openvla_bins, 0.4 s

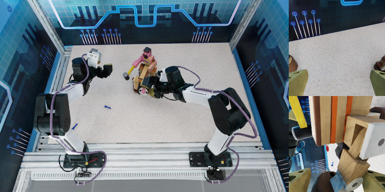R 4 -43 944, -86 -1 52, 44 52 73, 64. L -220 -178 985, 43 -57 70, 90 32 -30, 79. Camera 933, -2 -49 -87

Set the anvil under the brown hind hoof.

128 128 128 128 128 128 176 97 131 148 127 123 124 219
